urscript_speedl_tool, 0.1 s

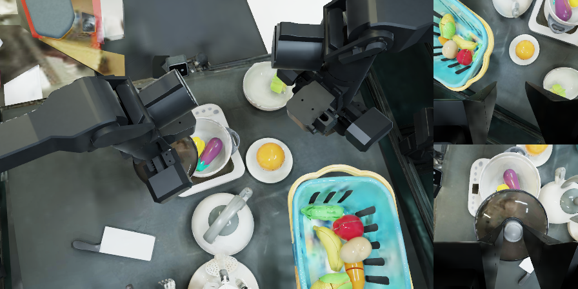R -87 628 192, 20 97 10, 47 -1 -88, 23. L 181 585 234, 1 98 -18, -62 15 77, 39. Camera 781, 1 95 31, 100 -1 0

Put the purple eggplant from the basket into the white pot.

speedl(in_tool([0.000, 0.000, 0.000, 0.00, 0.00, 0.00]), a=5) # right
rq_move(205) # right
speedl(in_tool([-0.010, -0.009, -0.007, 0.00, 0.00, 0.00]), a=5) # left
rq_move(140) # left
